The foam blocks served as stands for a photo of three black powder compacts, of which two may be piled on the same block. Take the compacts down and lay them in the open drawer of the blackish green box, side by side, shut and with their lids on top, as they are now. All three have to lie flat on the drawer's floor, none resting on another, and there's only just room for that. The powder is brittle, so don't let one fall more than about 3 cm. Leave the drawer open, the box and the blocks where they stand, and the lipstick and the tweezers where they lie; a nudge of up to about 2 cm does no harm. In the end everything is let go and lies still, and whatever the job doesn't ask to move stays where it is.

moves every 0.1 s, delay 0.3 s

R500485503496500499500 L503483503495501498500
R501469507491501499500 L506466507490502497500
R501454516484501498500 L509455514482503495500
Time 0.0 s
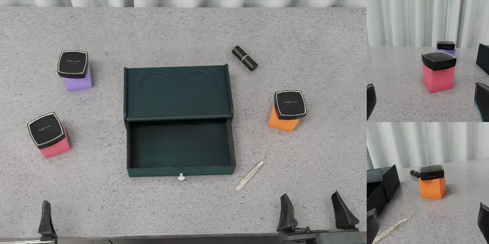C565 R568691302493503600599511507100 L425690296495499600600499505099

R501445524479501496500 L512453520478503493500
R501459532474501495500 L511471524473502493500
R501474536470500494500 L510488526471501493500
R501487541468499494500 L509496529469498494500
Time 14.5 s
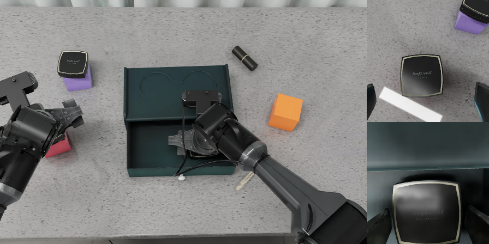C565 R517709334500597524600499505074 L434680333476585547590500544099

R538445501516505503500
R561462500513510499500
R577477500510515496500
R577486500508515495500
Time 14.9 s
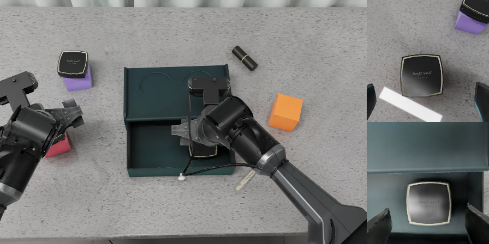C565 R519693335494594535600505505074 L434680333476585547590500544099

R572488501508514494500
R558490501507511495500
R548491501506508495500
R533493501504505496500
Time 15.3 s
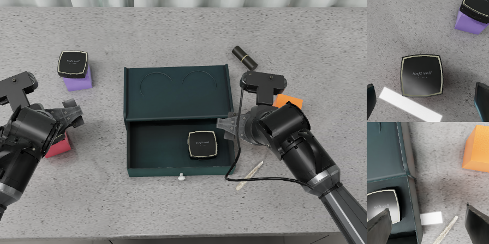C565 R543684334502590544599503489074 L434680333476585547590500544099

R523495501504503496500
R513498503503501497500
R507499505502500497500
R504499507502499498500
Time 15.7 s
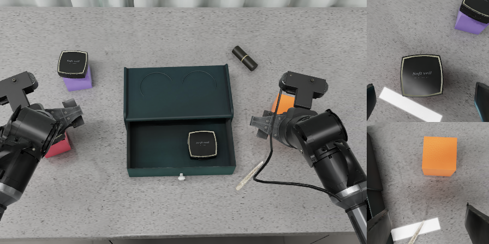C565 R557681333509588547598501478074 L434680333476585547590500544099

R503500507502499498500
R502500507
R501500507
R501500507
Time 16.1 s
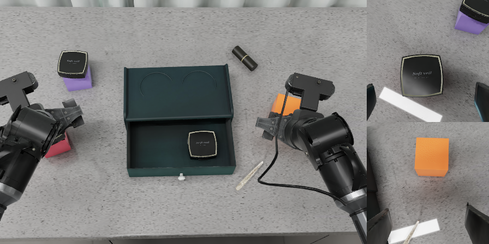C565 R560681332511587548597501477074 L434680333476585547590500544099

R501500507
R501500507
R501500507
R501500506
R501501504
R501501503
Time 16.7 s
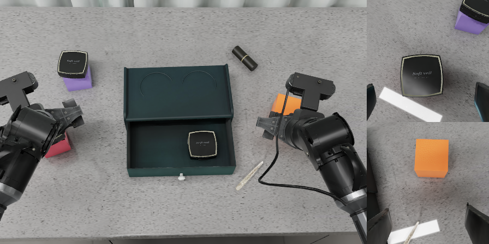C565 R560681332511587549597501477074 L434680333476585547590500544099

R500501502
R500502502
R500502502
R500502502
R500502502
R500502502
R500501502
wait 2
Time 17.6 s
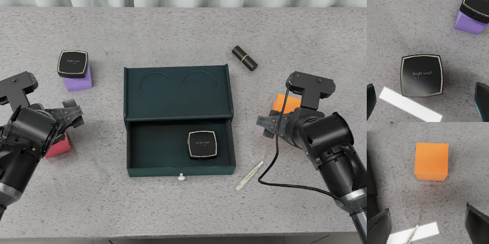C565 R560681333511586550597500478074 L434680333476585547590500544099

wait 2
L497513503495498498500
L494527505491497496500
L493537507487496495500
L493542510486496494500
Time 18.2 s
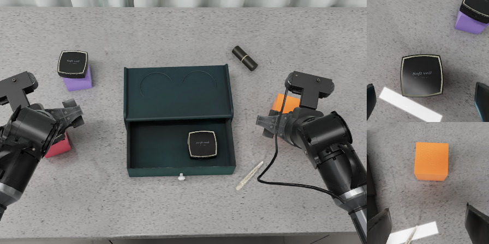C565 R560681334512586549598500478074 L434680333476585547590500544099

L496537510488498494500
L498531510491499495500
L500522508495500496500
L501515506497500496500
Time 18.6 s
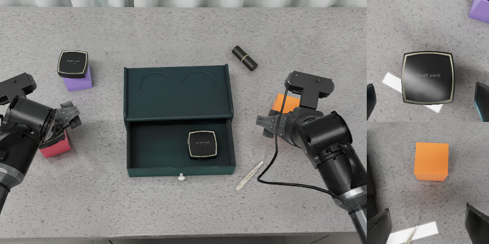C565 R560681334512586549598500478073 L431690334478591535588503548099

L501509504499499497480
L502507502499499497480
L502506501499499497472
L502505501499499498481
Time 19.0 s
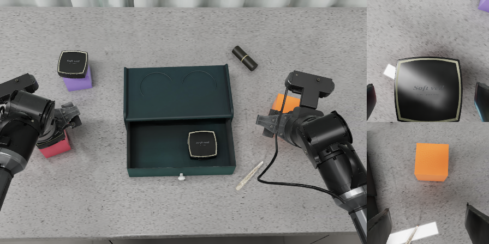C565 R560681334511586549598500478073 L430696336480593530588503548095

L502503502499499498483
L501501502499499498487
L501500502499499498487
L501500502499499498487
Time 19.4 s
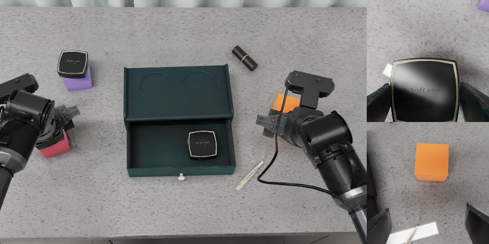C565 R560681334511586549598500478073 L430697337481594529588503548068

L502487501502499499490
L503474501506500501490
L520465500510504501490
L536459498513508502490
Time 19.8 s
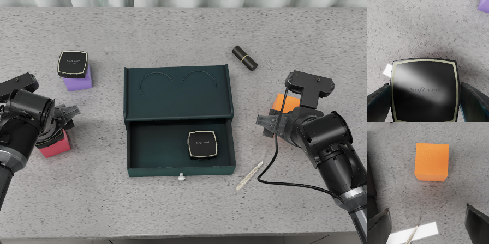C565 R560681334511586549598500478073 L430697337481594530588503548068

L561470495510513498490
L576484492505517496490
L584492490502519494490
L585494490501519494490
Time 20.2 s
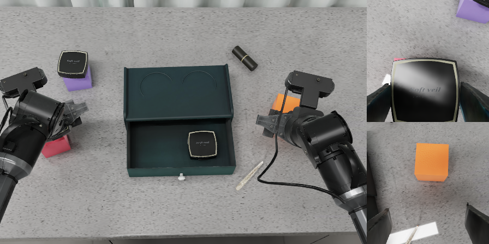C565 R560681334511586549598500478073 L438688338480590539591502541068

L581499491500518495490
L577502491499516496490
L563505492498513497490
L552506493498510497490
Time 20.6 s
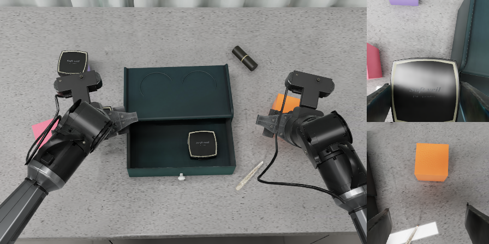C565 R560681334511586549598500478073 L465685335493589545598498520068

L536505495498506497490
L525502496499504498490
L514498497500502497490
L508495498500501497490
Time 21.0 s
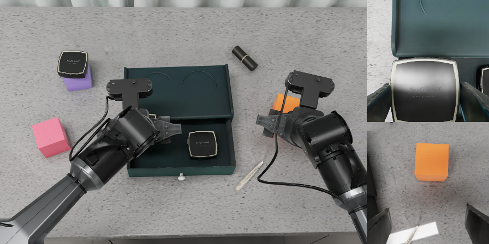C565 R560681334511586549598500478073 L485689334501590544600497504068

L504494499500500497490
L504494499500500497490
L504494499500499497490
L504494500500499497490
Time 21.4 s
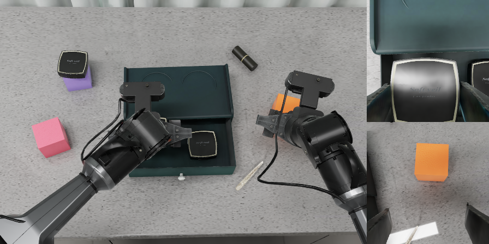C565 R560681334511586549598500478073 L489690333502590543600498501068

L504494499500500497490
L504494499500500497490
L503494499
L503494499
L503494499500499497490
L503494499500499497490
L503494499
L504506499497499498490
L505518500494498499490
L505528500492497500490
L504531500491497501490
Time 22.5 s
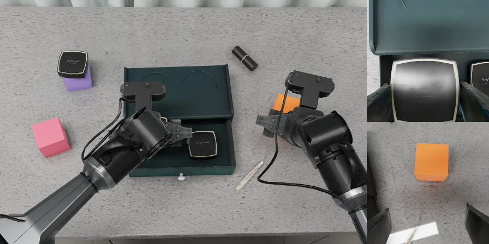C565 R560681334511586549598500478073 L489690334502590543600497501068

L502529500491496501490
L501526499492497501490
L500521499494497501490
L499517498495497500490
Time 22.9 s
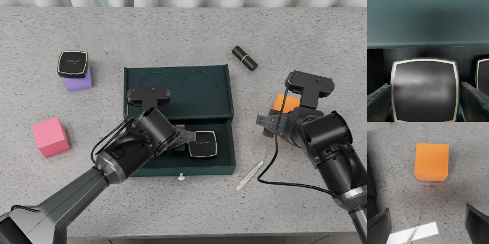C565 R560681334511586549598500478073 L491699333499594535600500503068

L498511498496497500490
L499508499497497499490
L499504499498498499514
L499502499498498498507
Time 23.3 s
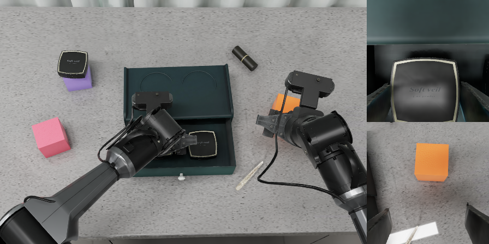C565 R560681334511586549598500478073 L491707333496596529600503504068

hold
hold
hold
L499499498
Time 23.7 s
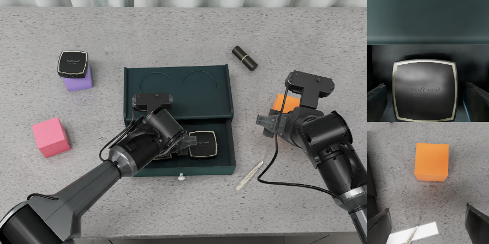C565 R560681334511586549598500478073 L491709333495596528600504505075

hold
hold
hold
hold
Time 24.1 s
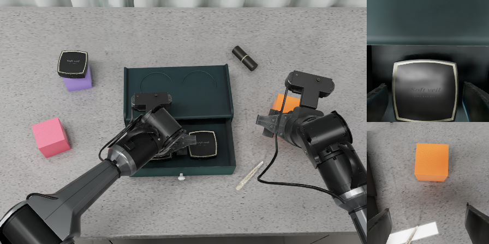C565 R560681334511586549598500478073 L491709333496596527600503506074

hold
hold
hold
L500498500
hold
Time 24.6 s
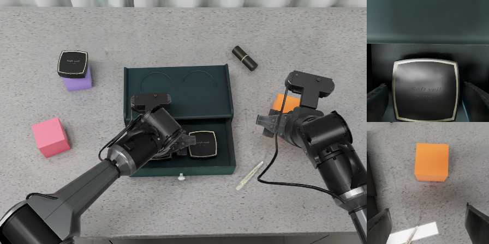C565 R560681334511586549598500478073 L490709333496596526600503506074

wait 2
L500494500501500499500
L501490501502500498500
L502484501503501497500
L503481502504501496500
L507483502504501496494
L511486502503501496494
L520491503503501496475
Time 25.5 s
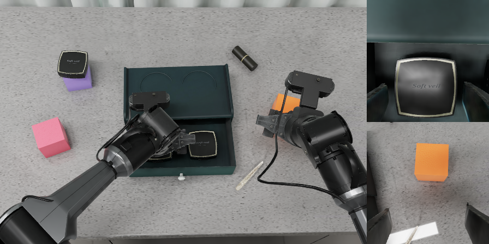C565 R560681334511586549598500478073 L490706333498596528600501506074

L527495503502501496477
L533499502502501496467
L534504502501501497477
L527507501500500498472
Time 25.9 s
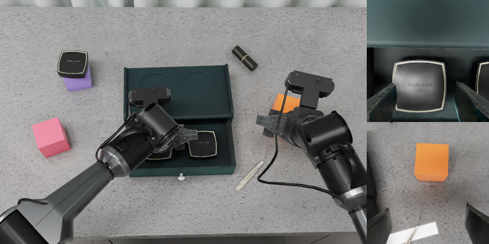C565 R560681334511586549598500478073 L493702334502595532600496506052

L520508501500500499482
L511512500499500502493
L506516500498500503500
L504516500498501504500
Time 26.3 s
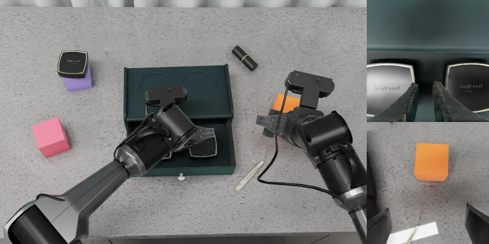C565 R560681334511586549598500478073 L502703335505594533600493506010

L503515500499501504500
L503509500500501503516
L502504500501500502516
L502502500501500502528
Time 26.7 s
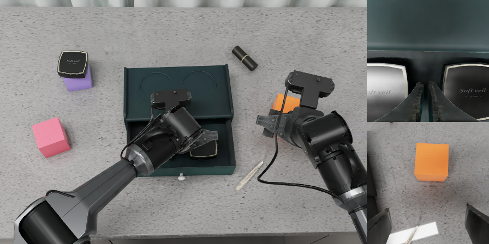C565 R560681334511586549598500478073 L503707335503595530600495506004

L502502500501501502521
L502501500501501501528
L502501500501501501519
L502502500501501502525
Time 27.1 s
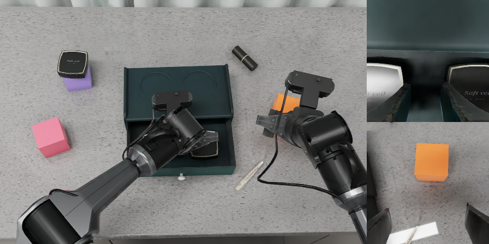C565 R560681334511586549598500478073 L503709335502595530600496507034

L502502500501501501517
L502501500501501501517
L502502500501501501510
L502502500501501501505
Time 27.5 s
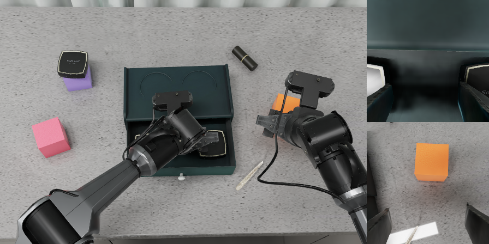C565 R560681334512586549598500478073 L503709335502595530600496507069

L502502500
L502502500
L502501500
L502501500
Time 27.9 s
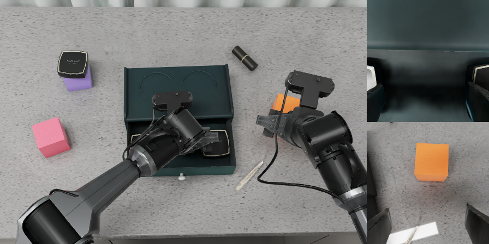C565 R560681334512586549598500478073 L503709335501595531600496507082

L502501500
L502501500500500501486
L502501500500500501486
L502500500500500501492
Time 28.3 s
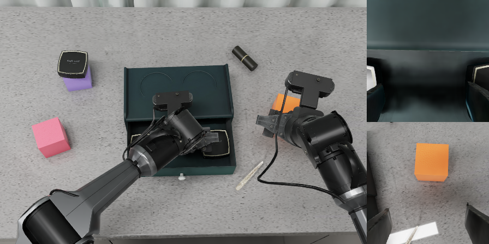C565 R560681334512586549598500478073 L503709335501595531600497506082

hold
hold
hold
hold
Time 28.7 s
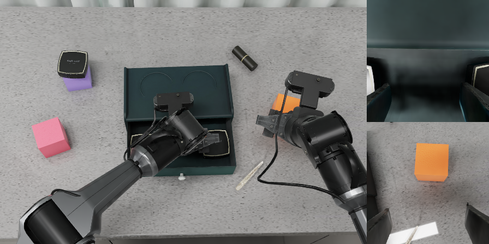C565 R560681334512586549598500478073 L504709335501595531600497506068

hold
hold
hold
hold
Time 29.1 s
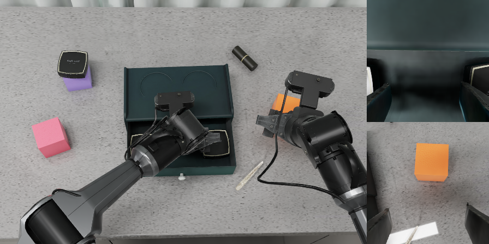C565 R560681334512586549598500478073 L504709335501595531600497506068

L500488500503501498500
L501475501506502496500
L501454500510503493500
L501437499513504490500
L480442513513504493515
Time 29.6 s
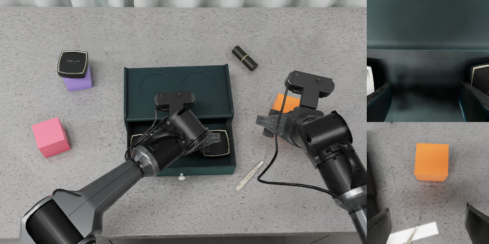C565 R560681334512586549598500478073 L504708335501595531600497506068

L460454527511504496515
L441471540509503501520
L432482548507502503513
L432487550506503503510
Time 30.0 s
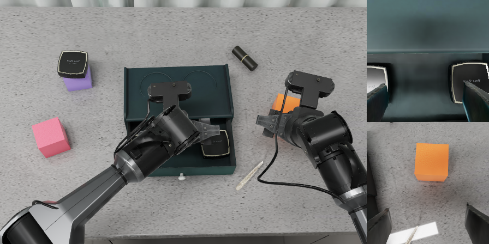C565 R560681334512586549598500478073 L502692336508590542599490502078

L433488551506504502505
L433487550506504502500
L434484550507504502500
L440485547507503502500
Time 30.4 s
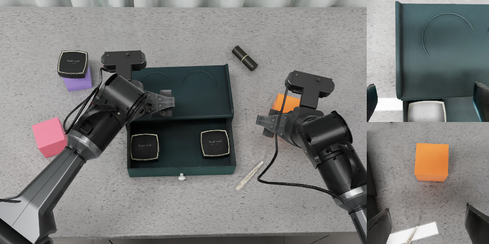C565 R560681334512586549598500478073 L478687350504589546600495501097

L444489543506503502500
L455492535505503501500
L462492529504503500500
L475492521504503499500
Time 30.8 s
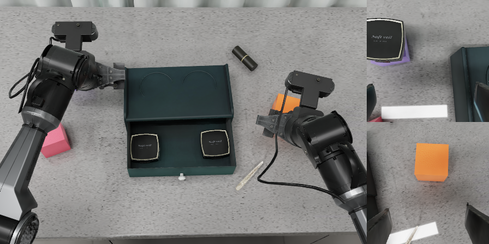C565 R560681334512586549598500478073 L454682364501587549600499499099

L484493515504502499500
L493494510504502498500
L499494508504501498500
L502494507504501497500
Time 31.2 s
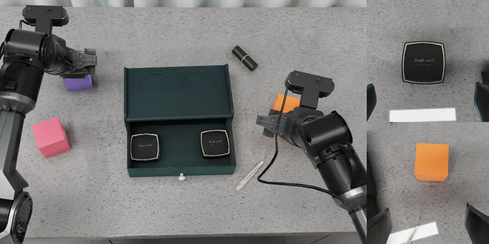C565 R560681334512586549598500478073 L440682371499587550600502498099

L502494507504501497500
L503494506504501497500
L502494506504501497500
L502494506504501497500
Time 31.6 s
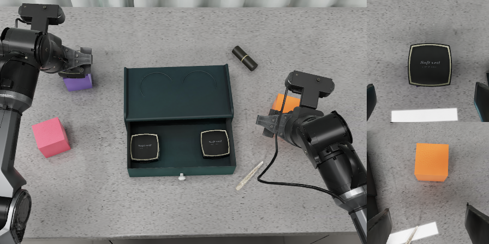C565 R560681334512586549598500478073 L439682372499587550600503497099

L503494506504501497500
L503494506504501497500
L502494506504501497500
L502494506504501497500
L502494506504501497500
L503494506504501497500
L504502514502501497500
L505511521501501498500
L505521525499500498500
L504527524498500498500
L504523520
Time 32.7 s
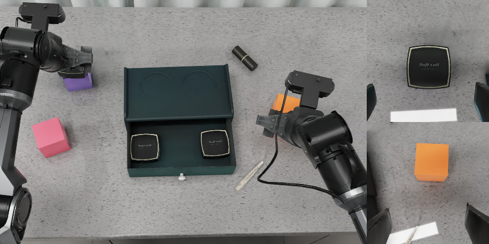C565 R560681334512586549598500478073 L439683374500587550600502496099

L503517517500501498500
L502507514
L502501512503500498500
L502496508503500498481
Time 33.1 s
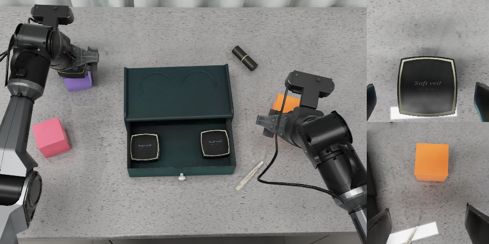C565 R560681334512586549598500478073 L440694380500589545600502496099

L502493505503500498481
L502492504503500498472
L502491503503500498481
L502488503504500498483
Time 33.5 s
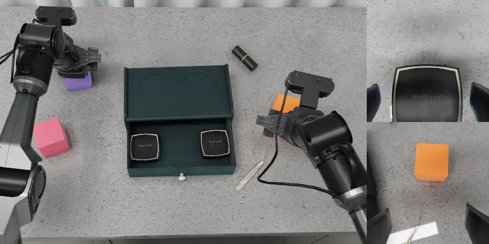C565 R560681334512586549598500478073 L440697382500590544600502496086

L501486504505500498487
L501486504505500498487
L502486504505500498488
L503474502507500497490
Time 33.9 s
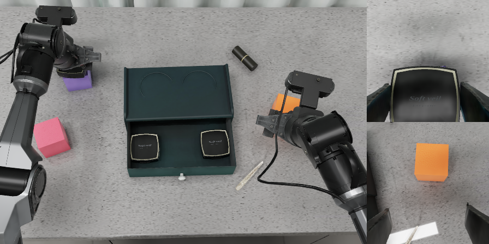C565 R560681334512586549598500478073 L440697383500590544600502496067

L504461501510501497490
L515453492511500497490
L526447483511500497490
L544459468507499497490
L557477458503499497490
L562490451501499497490
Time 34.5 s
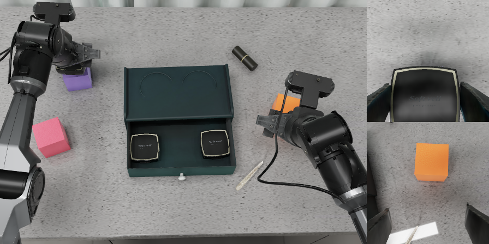C565 R560681334512586549598500478073 L441691382501588548600501496067

L563494451502498496490
L561493452504498496490
L560492453505498496490
L560493453505498496490
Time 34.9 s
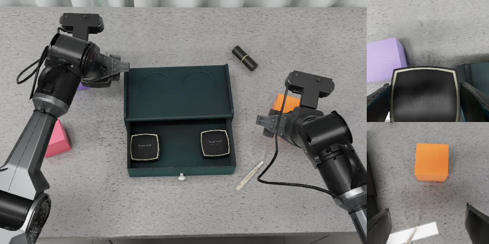C565 R560681334512586549598500478073 L460687368501588547600501497067

L559494454504498496490
L555499457504498497490
L549505460503497498490
L537507466503497499490
